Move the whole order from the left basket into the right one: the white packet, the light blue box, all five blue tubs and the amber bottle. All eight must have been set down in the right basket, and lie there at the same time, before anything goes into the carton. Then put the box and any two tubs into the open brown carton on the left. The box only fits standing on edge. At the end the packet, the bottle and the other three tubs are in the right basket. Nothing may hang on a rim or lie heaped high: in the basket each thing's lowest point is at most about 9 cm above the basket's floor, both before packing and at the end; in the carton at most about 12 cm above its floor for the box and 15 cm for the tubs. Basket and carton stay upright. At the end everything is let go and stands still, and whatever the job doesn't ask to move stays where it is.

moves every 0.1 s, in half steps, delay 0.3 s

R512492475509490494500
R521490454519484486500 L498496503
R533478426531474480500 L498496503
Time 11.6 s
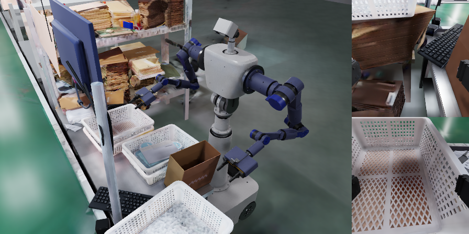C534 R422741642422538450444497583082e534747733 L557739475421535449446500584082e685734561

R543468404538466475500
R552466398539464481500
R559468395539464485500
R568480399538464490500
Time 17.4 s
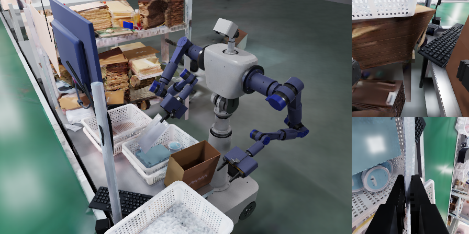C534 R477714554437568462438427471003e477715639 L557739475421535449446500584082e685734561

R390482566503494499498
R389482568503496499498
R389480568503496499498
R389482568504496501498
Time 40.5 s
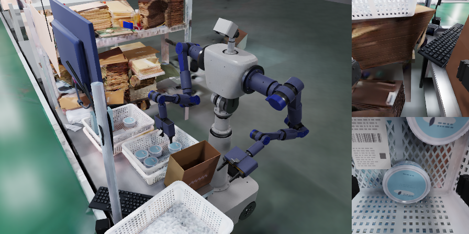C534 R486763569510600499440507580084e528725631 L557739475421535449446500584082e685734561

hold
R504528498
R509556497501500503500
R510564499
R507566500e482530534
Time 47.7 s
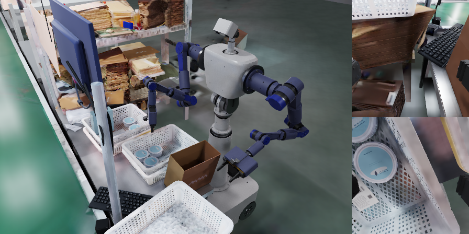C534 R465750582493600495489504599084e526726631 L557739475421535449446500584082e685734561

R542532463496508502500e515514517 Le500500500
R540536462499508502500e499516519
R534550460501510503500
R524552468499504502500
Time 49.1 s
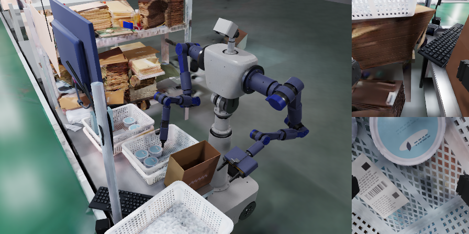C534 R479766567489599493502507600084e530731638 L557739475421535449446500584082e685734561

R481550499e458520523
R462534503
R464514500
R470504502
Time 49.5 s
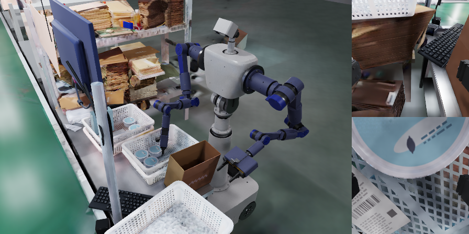C534 R478780566490599494502506600084e527734642 L557739475421535449446500584082e685734561

R478500500
R486500500e473502504
R493500500500500500481e478504507
R496500502500500500481
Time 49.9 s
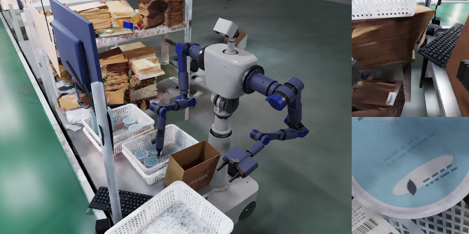C534 R471781566490599494502507600084e522735642 L557739475421535449446500584082e685734561

R498500499500500500482
R500500500500500500482
R500500500500500500482
hold
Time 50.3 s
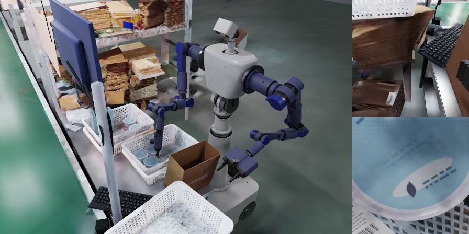C534 R471781566490599494502507600083e519735642 L557739475421535449446500584082e685734561

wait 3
R501472503
R501442506
R508410510
R515384513
R515378517
R512374518500498500490
R479392534501484503490e447478482
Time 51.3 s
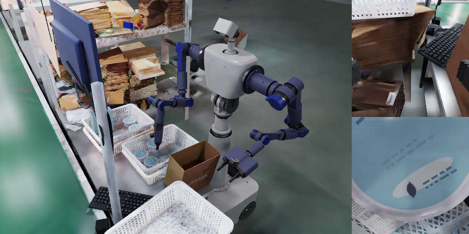C534 R472764569490599494503506600083e517732639 L557739475421535449446500584082e685734561

R446408548501474503490e426484496
R417448560502468504490
R396482562501462506490
R387504564503460507490
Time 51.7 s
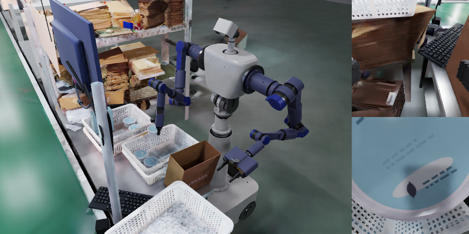C534 R469740576490599494491505599083e508728636 L557739475421535449446500584082e685734561

R387514561503460507490e430510547
R388518560504462505490e437508547
R388520560502462504490
R389532561501462506490
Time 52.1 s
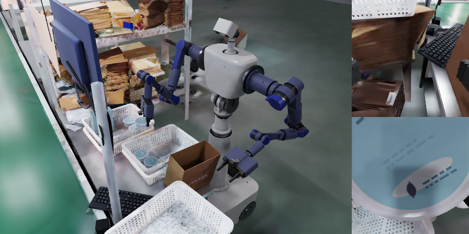C534 R446739589488599492459502591083e491729644 L557739475421535449446500584082e685734561

R392540560503464507490
R417568545502472504490
R436594534503480502490
R469600518502490501490
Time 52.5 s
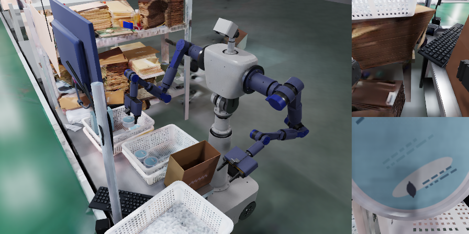C534 R423745601487599490434499575083e479731656 L557739475421535449446500584082e685734561

R492600504
R500576500
R498546499
R498520499500500500514
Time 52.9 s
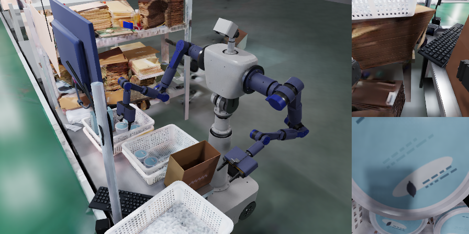C534 R413765605486598489428497569083e477735666 L557739475421535449446500584082e685734561

R500506500
hold
hold
hold
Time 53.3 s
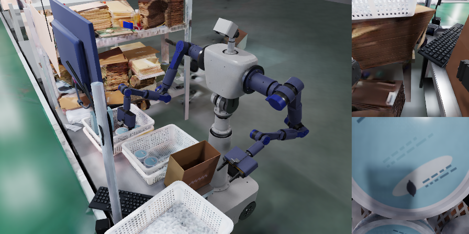C534 R413772605486599489428498569084e480737667 L557739475421535449446500584082e685734561

hold
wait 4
R508476506
R517452511
R513418502
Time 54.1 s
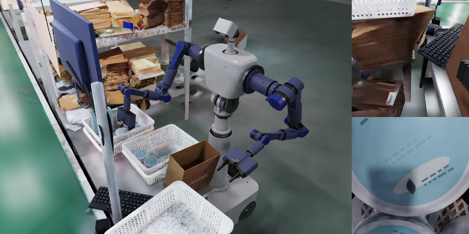C534 R414771606487599489428498569084e479737667 L557739475421535449446500584082e685734561

R509390489
R528396466
R548408443498500499500
R567448422498498496500
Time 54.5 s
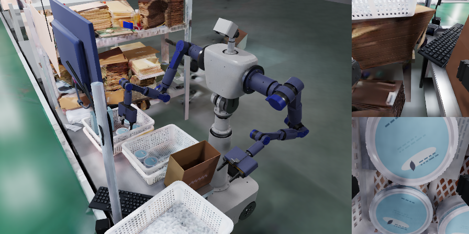C534 R417756606487599490428498569084e478734663 L557739475421535449446500584082e685734561

R579486411498496496500
R585508410
R586520411499496497500
R586524411498496496500
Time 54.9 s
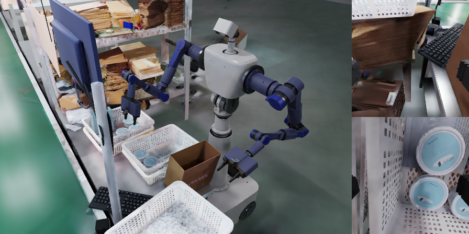C534 R430744591489599488427500568084e479728652 L557739475421535449446500584082e685734561

R586524411498496496500
R587526409
R584528412498496496500
R581534415498496496500
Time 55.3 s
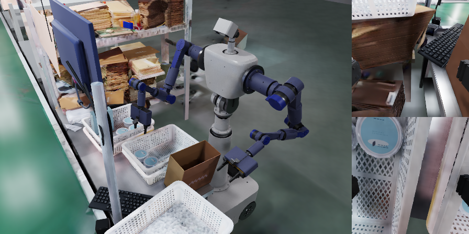C534 R448748571491599487426502567084e490727642 L557739475421535449446500584082e685734561

R580542414499498497500
R553546439
R530548462499498497500
R514530483
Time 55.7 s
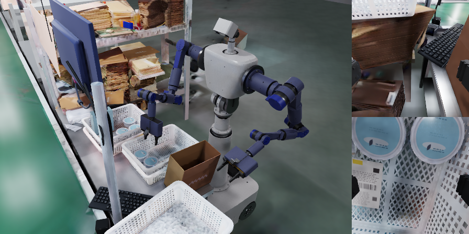C534 R467757550494599486424504565084e501724634 L557739475421535449446500584082e685734561

R504508498
hold
hold
R499528494
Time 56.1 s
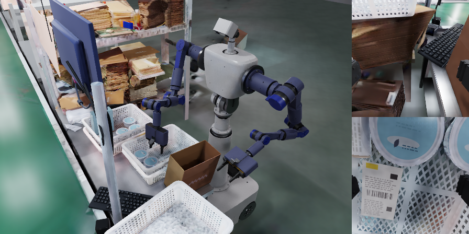C534 R470763547495599486424505564084e504723632 L557739475421535449446500584082e685734561

R498558489
R498568489
R497566491
R492548487
R486530481
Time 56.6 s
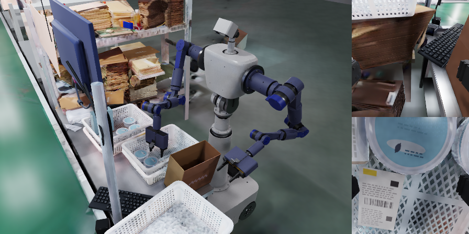C534 R470771545495599485423505564084e504724633 L557739475421535449446500584082e685734561

R483512482
R483500482
R487498484
R489498488
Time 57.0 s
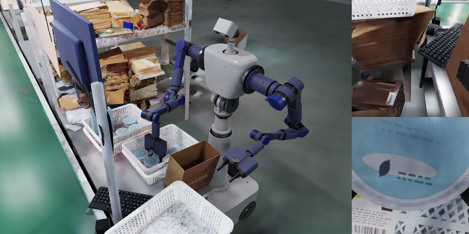C534 R467780542495599486424505565084e503723632 L557739475421535449446500584082e685734561

R493500493499500502481e486494500
R498500499499500502481e489500505
R499500502500500500482
R500500500500500500482
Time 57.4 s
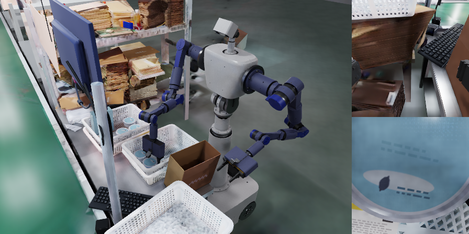C534 R465780539495599485424506565083e501720630 L557739475421535449446500584082e685734561

R500500500500500500482
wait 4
R501472503
R502444504
R508414510
R513390516
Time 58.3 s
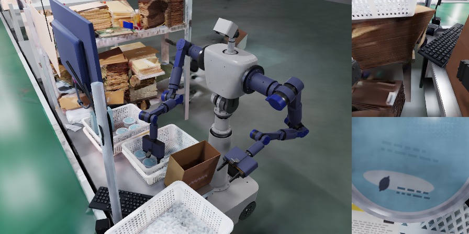C534 R465778540495599486424505565083e500719630 L557739475421535449446500584082e685734561

R497400548501500503490
R481418579
R467442596501498503490
R461462609503498502490
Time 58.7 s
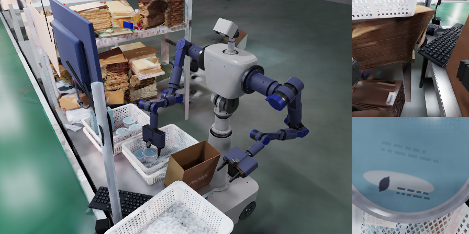C534 R466756545494599485424505565083e499720631 L557739475421535449446500584082e685734561

R456474612502498504490
R453478613502498504490
R452480615
R454480611502498504490
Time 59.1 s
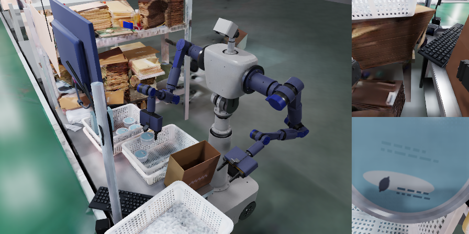C534 R457746570492599487422502563083e491727642 L557739475421535449446500584082e685734561

R452482615504498505490
R452484615
R452498615502500504490
R450508614
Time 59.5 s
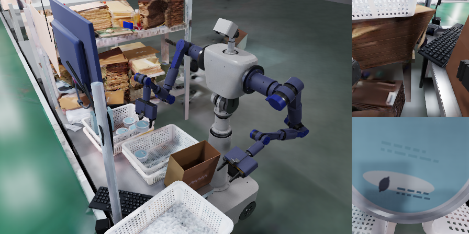C534 R448742591490599488421499562083e484732653 L557739475421535449446500584082e685734561

R455546595501500503490
R459580576e505538600
R471588550e515532585
R482590531
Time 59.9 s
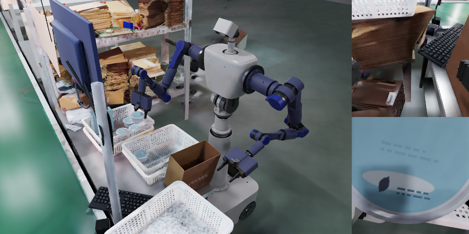C534 R438744614487599488422497562083e480738669 L557739475421535449446500584082e685734561

R488566514
R498546506
R499522502502498501514
R500504500
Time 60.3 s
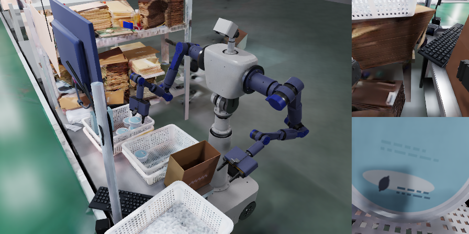C534 R434763621488599489421497562083e483743683 L557739475421535449446500584082e685734561

hold
hold
hold
hold
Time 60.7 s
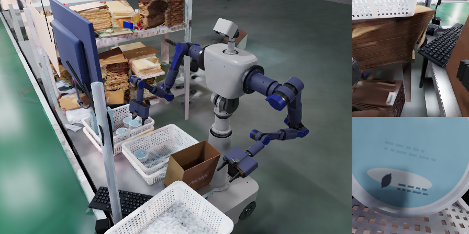C534 R433765621487599489421497561084e485745685 L557739475421535449446500584082e685734561

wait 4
R504476508499500497500
R512452515
R516428484496504492500
R516412451493506488500
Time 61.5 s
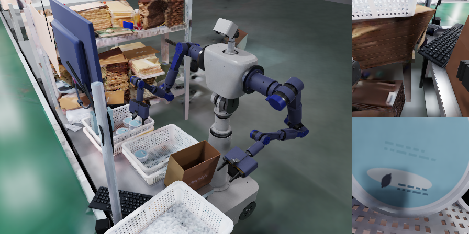C534 R434763622489599489421497561084e484744683 L557739475421535449446500584082e685734561

R523438412491504489494
R530468383491504489494e491466420
R536482375493502488494e499466422
R534488374493502488495
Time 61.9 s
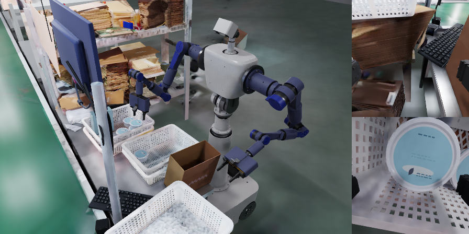C534 R437748613494599485423505564082e480738672 L557739475421535449446500584082e685734561

R535492376493504488494
R536492375492502490495
R538492376492502490494
R536494378493504488495
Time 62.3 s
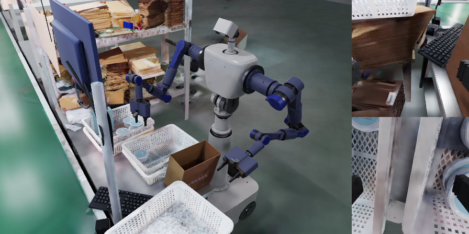C534 R445746586503598481426515565075e481731654 L557739475421535449446500584082e685734561

R538496376493504488494
R538498376493502488495
R538512379492502487494
R540526383492504487500
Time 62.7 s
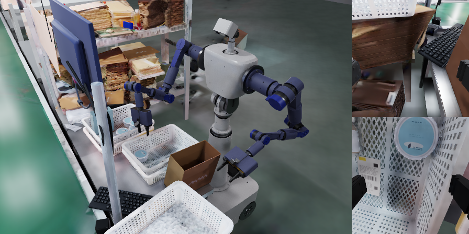C534 R452745560510596475429525566069e486722638 L557739475421535449446500584082e685734561

R540550397493504488500
R541574410493504488500
R531568439493504488500
R521558466496502492500
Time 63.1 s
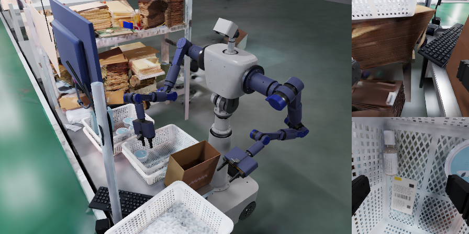C534 R461751534518593469433534566065e491712627 L557739475421535449446500584082e685734561

R510534485
R503508495
hold
hold
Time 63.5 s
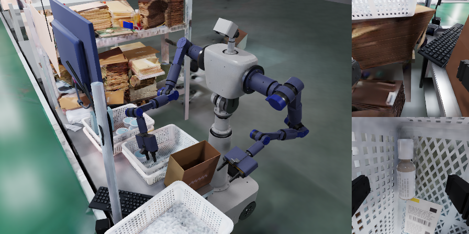C534 R465764526523592467437540566065e493709624 L557739475421535449446500584082e685734561

hold
hold
R520514509500500500489
R540528515500500500489
R552540516500500500484
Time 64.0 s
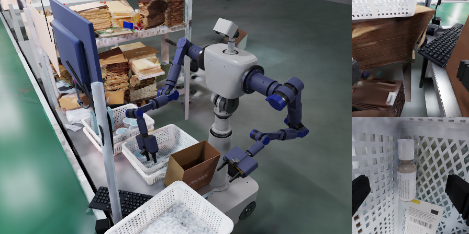C534 R466764526523591466437540566062e495712625 L557739475421535449446500584082e685734561

R557550516500500500487
R539552502500500500492
R519550489
R511538488
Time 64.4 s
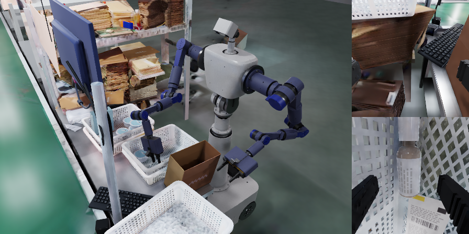C534 R476773528523591466437540566045e500717627 L557739475421535449446500584082e685734561

R507526490
R504516493e488500504
R502506497e488502507
R500502500500500500460
